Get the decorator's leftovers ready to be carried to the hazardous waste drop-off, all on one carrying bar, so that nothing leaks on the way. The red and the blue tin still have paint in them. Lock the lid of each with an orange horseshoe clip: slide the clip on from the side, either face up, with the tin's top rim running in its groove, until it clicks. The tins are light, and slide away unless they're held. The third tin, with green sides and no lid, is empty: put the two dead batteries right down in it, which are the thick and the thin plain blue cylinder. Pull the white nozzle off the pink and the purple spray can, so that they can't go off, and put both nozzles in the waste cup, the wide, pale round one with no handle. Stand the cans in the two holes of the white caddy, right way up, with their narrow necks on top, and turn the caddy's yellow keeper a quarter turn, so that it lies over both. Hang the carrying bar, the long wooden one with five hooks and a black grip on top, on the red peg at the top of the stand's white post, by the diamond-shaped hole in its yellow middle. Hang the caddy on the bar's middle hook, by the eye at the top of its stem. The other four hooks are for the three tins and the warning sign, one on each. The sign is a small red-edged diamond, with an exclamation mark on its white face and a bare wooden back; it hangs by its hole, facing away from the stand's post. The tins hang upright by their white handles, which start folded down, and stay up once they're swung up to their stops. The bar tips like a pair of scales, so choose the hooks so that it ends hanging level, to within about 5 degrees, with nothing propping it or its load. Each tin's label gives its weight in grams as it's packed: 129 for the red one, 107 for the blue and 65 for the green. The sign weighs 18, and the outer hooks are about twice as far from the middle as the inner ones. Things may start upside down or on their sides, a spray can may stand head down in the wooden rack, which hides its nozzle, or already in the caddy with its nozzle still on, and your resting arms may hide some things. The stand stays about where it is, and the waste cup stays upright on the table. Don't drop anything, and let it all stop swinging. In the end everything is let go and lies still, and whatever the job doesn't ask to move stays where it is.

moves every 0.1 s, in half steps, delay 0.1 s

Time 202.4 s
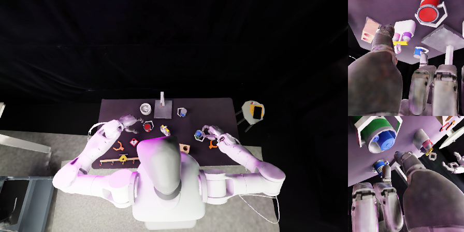C568 R561788333437577506487497401020e624706252 L444773342525597496536494593070e377717253

L533586543501524519500
L520572523497516511500
L514552510495512503500
L507526504498506499500
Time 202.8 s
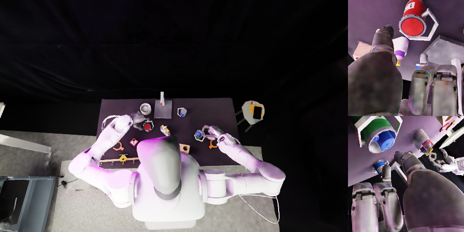C568 R561788333437577506487497401020e624706252 L448788348516598492549499587070e382727266

L504506501
hold
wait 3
L505524497
L508546494
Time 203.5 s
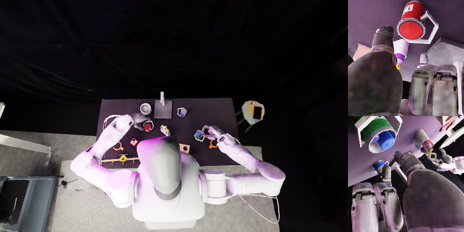C568 R561788333437577506487497401020e624706252 L449791348516598492549499587070e384729267

L508550494
L507546496
L505526497
L502508499
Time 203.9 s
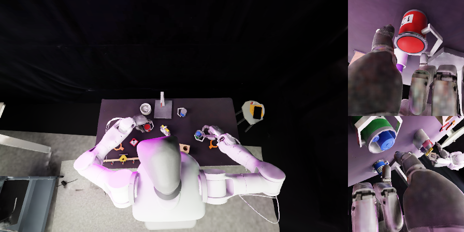C568 R561788333437577506487497401020e624706252 L450800347516598492549499587070e385732268

hold
hold
L500500500499500502460
L500500500499500502460
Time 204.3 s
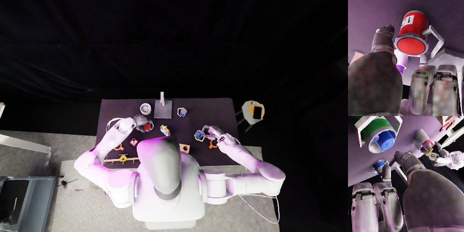C568 R561788333437577506487497401020e624706252 L450800347516598492549499587052e385732268

L500500500498500499460
L500500500498500499460
L500500500500500500460
hold
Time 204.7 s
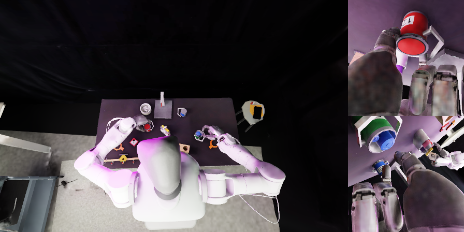C568 R561788333437577506487497401020e624706252 L450800347516598492549500587052e385731268

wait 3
L502468501
L504438501
L525414507502498501490
L547402512501496502490
L561396514503494503490
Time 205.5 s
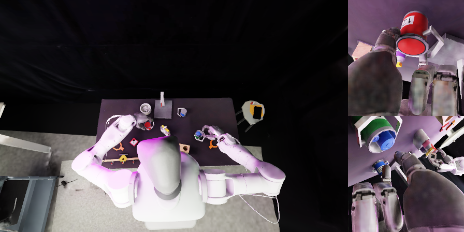C568 R561788333437577506487497401020e624706252 L456783348515599492548500588052e385729270

L564394515504494501490
L573402515504494501490
L581408516504492501490
L598434515504488499490
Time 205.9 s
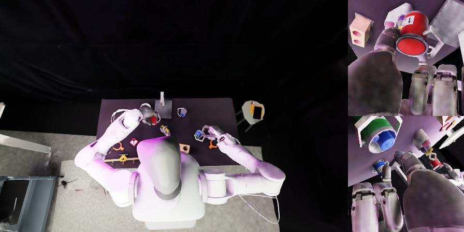C568 R561788333437577506487497401020e624706252 L471762352514599495543498590052e391728279

L611456514504484499490e561510568
L608480507502480499490e567516562
L598496506502478499490
L581534501499476498490
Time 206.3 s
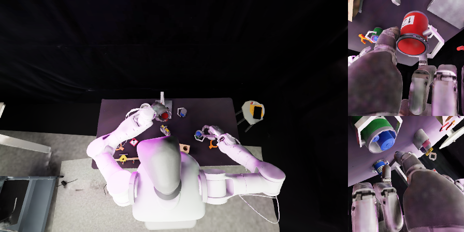C568 R561788333437577506487497401020e624706252 L492757354515599500528495596052e403733290

L567564499497476497490
L551594496495478496490
L539612495497480497490
L529610494496482499490
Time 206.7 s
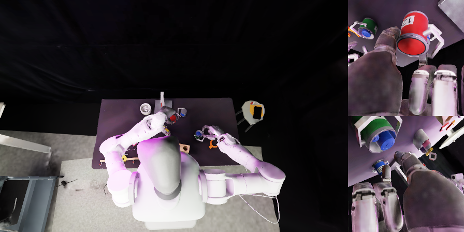C568 R561788333437577506487497401020e624706252 L503775355517598502511496599052e415745290

L526602491494484498490e558576453
L518578495496490499490
L514560496496494499490
L506544500
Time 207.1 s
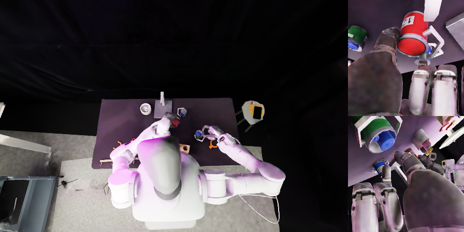C568 R561788333437577506487497401020e624706252 L507793354518598500503500600052e424758282

L502538499e518526474
L500528500e519526472
L503520497
L502508501
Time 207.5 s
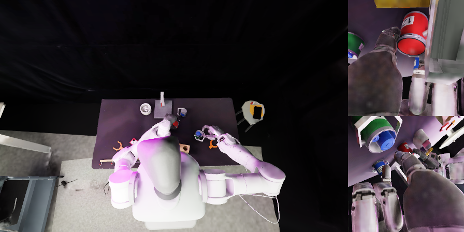C568 R561788333437577506487497401020e624706252 L507799354518598500502500600052e426761279

hold
hold
hold
L500500500501500498522
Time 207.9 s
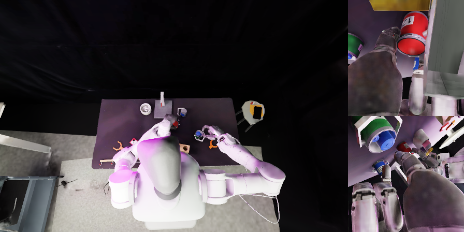C568 R561788333437577506487497401020e624706252 L507800354518598500502500600052e427761279

L500500500500500500522
L498500499500500500519
hold
hold
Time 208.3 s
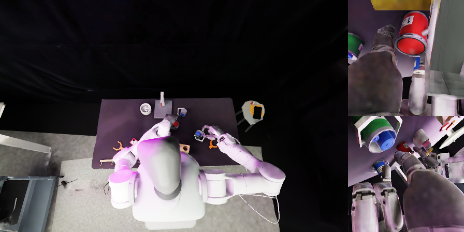C568 R561788333437577506487497401020e624706252 L507800353518598500502500600067e426761279

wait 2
L496474501
L494446500
L493444502
L494454500e510508495
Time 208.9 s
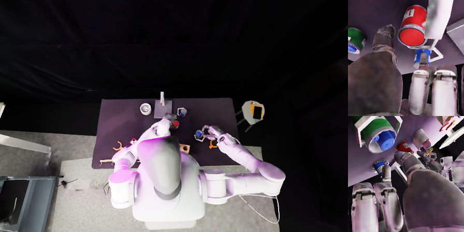C568 R561788333437577506487497401020e624706252 L506791354519598500502500600067e426761279

L496476501e511510491
L501496498
hold
hold
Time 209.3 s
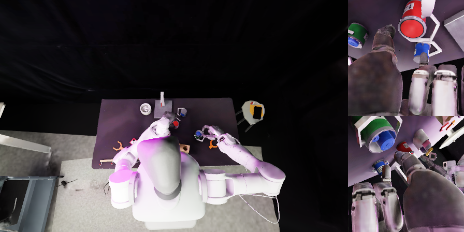C568 R561788333437577506487497401020e624706251 L506788354519598500502500600067e427761279

R509502490503488489518
R519506479504478478518
R534508464508468467509
R543512454509462457500
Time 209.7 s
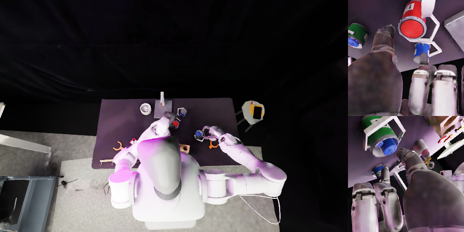C568 R566790329449586501502502400037e624702251 L506788354518598500502500600067e427761279

R560520447508462452500
R574526441509464450500
R562534439507466454500
R544542442506466458500
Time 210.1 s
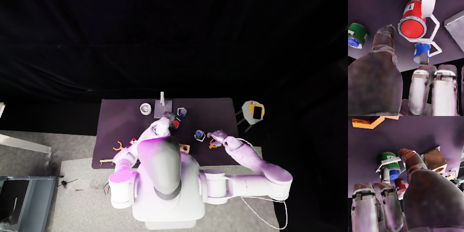C568 R579795317483599497530502405037e624694249 L506788354518598500502500600067e427761279

R519540458507472471500
R500534471506480481500
R494518486503490490500
R497504497
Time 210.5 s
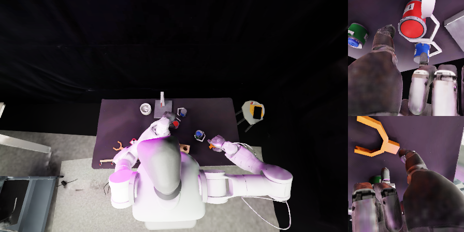C568 R581802310500600500545500411037e624693249 L506788354518598500502500600067e427761279

hold
hold
hold
R500520500500498500493
R500538500500498500493
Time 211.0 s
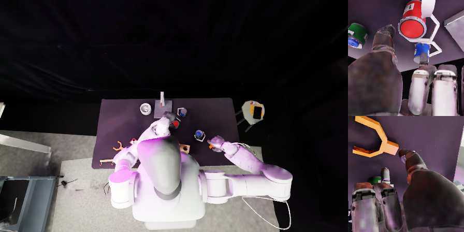C568 R581803310500600500546500411036e624695249 L506788354518598500502500600067e427761279

R499536498
R499528498
R498520499
R498512499
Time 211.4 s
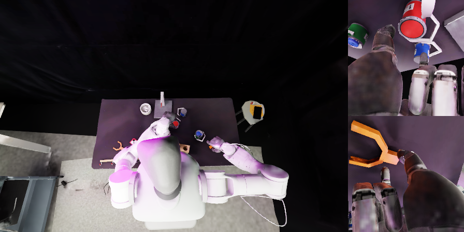C568 R581810310500600500546500411032e625700250 L506788354518598500502500600067e427761279

R500510500
R500512500
R500506500
hold
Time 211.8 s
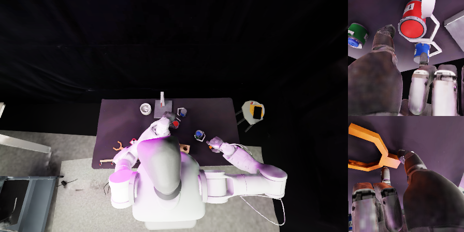C568 R581812310500600500546500411032e625702250 L506788354518598500502500600067e427761279

hold
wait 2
R500500500499498502470
R501500498499498502470
R500500500500500500486
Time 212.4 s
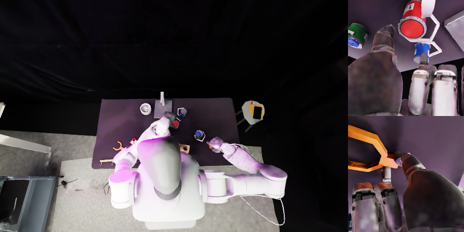C568 R581812310499600500547500412018e625702250 L506788354518598500502500600067e427761279

R500500500500500500486
R500502500500500500486
hold
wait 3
R501472498 L503504509497508491460
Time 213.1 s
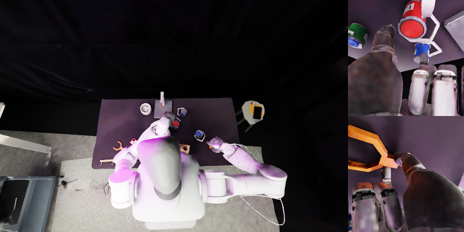C568 R581812310499600500546500411018e625700250 L506788354518598500502500600067e427761279

R501446498 L505510518491518481460
R486422498497502489490 L505516531487524473460
R467408492493502481490 L508518536484528468475
R447418497491494481490 L508518538485528466490
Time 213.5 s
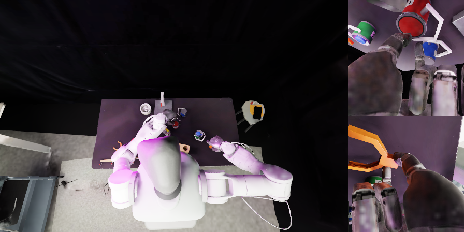C568 R577796309506600497545494411018e624693249 L508792359536592485521507598000e425757283

R431432500491486483490 L508518536487528467500
R408456508490470491490 L510514530488524471500
R395478515490458497490 L509510526490520476500
R387494521491452503490 L508508521493516481500
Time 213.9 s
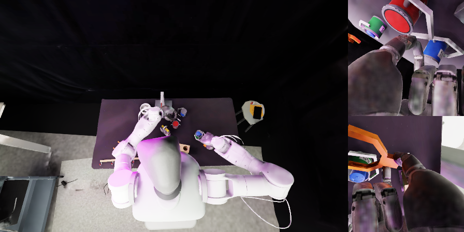C568 R559786310516598492562483423018e623701252 L509796365550581469540510591000e429752290

R385502522489450507490 L506506516494512486500
R384506526491448510490 L505502510497506491500
R387508529493448508490e442580604 L503498503
R392516539497448511490e438536615
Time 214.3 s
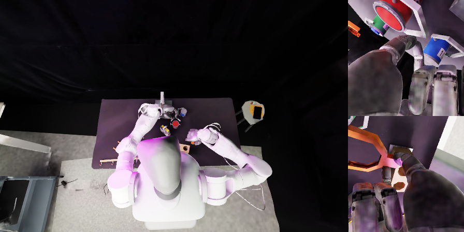C568 R535788315515598490587483453017e616724268 L510796367554576464546509588000e433749294

R401524552500448515490
R418534557503454518490 Le494490507
R435536564509458519490 Le494490507
R454530551508470515490 L497500503
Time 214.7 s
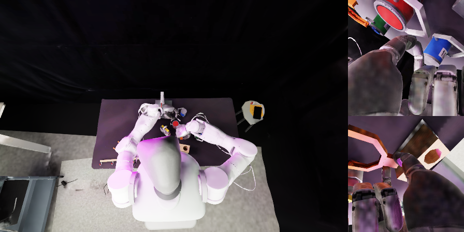C568 R517796327504600496599496486017e604723290 L510796367554576464546509588000e433749295

R468520536505480510490
R483510516503490505490e474476530
R494502505
hold
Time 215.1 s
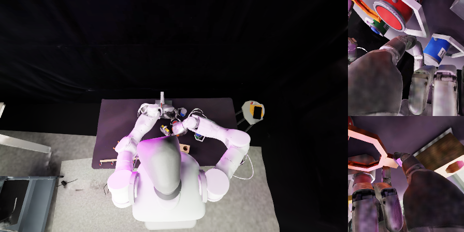C568 R513798331500600499600500495017e597717299 L510796367554576464546509588000e433748295

hold
hold
R500498506499502502490 L501508496
R498498514497504503490 L502516492
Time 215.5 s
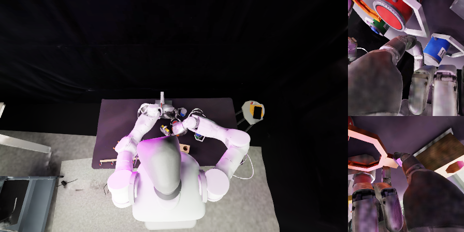C568 R513798332499600499600501494017e596717299 L510797367554576464546509589000e432749295

R497498516 L502516488
R498498512499502502490e487472517 L502508486
R498498512e486464519 L500504492
R498498514
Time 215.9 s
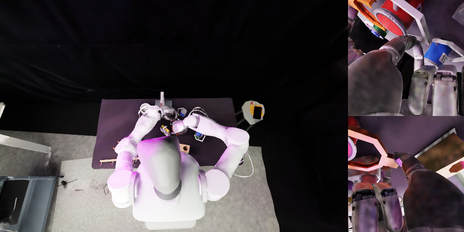C568 R513798335498600498600502492017e595715301 L510799365554576464546509588000e432750294

R497500511
R498500512 Le496490507
R498500506e488478513 Le496490507
Re490478512
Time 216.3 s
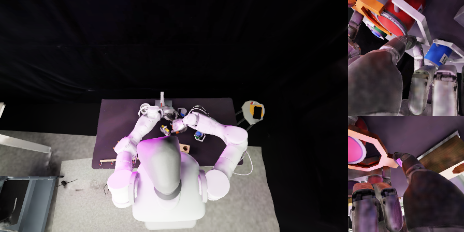C568 R512798337498600498600502492017e593712303 L510799365554576464546509588000e431749294

hold
hold
hold
hold
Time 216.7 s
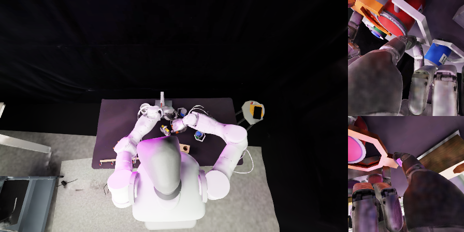C568 R512798337498600498600502492017e592710304 L510799365554576464546509588000e431749294

hold
hold
hold
R499500504
R499500510
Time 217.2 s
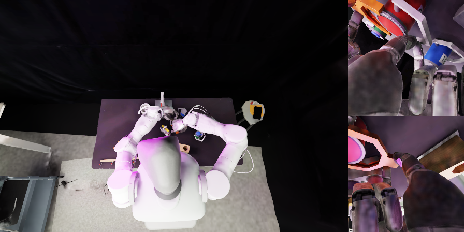C568 R512798337498600498600502492017e592710304 L510799365554576464546509588000e431749294

R499500510
R499500510e484478512
R499500510e481472515
R498498514
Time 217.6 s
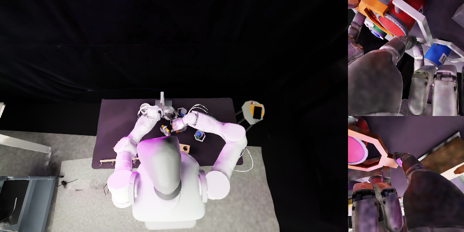C568 R512798339498600497600502493017e590708306 L510799365554576464546509589000e431749294

R498498514
R498500512
R496500513e482482511
R496500513e477478514
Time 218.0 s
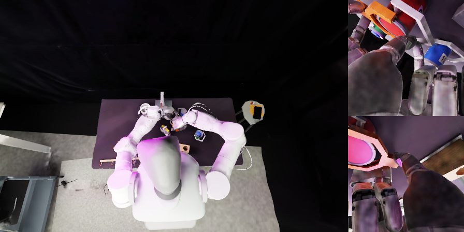C568 R512798341498600497600502492017e587707307 L510799365554576464546509589000e431749294

R497498516
R498500514
R498500508
Re493490504
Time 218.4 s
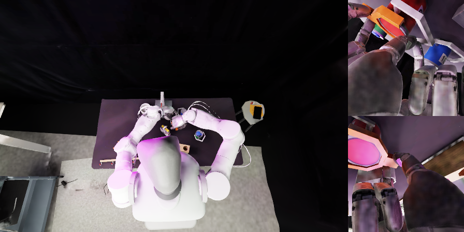C568 R511798344498600498600502493017e584704309 L510799365554576464546509589000e431749294

Re495490503
hold
hold
hold
